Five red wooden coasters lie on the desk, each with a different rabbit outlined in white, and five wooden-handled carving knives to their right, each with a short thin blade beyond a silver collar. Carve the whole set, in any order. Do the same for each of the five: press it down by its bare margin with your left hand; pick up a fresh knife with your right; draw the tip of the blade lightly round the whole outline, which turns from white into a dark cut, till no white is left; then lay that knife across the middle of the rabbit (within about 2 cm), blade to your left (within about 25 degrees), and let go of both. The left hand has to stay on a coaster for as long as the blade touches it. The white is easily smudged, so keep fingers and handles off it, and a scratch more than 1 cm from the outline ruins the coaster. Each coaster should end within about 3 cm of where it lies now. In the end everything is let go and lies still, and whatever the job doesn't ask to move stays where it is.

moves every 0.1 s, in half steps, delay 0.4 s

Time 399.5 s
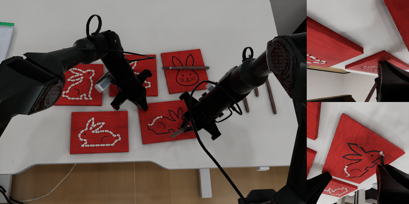C567 R541701319465592482563509423007 L512705328551571453567500574000

R426440488519472510493 L498508501
R452460489511482507493 L498508501
R476478493505490502493 L498508501
R495492498 L498508501
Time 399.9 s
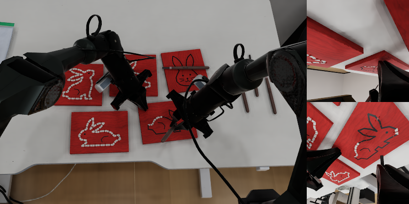C567 R531692318464592487573519434007 L512705328551571453567500574000

R499496498 L498508501
L498508501
R498496501 L498508501
L498508501
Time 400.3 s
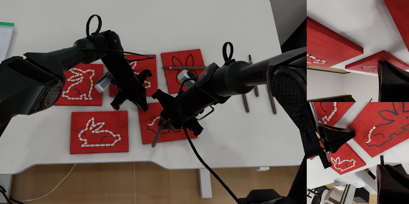C567 R523686317462592489578526444007 L512705328551571453567500574000

L498508501
L498508501
L498508501
L498508501
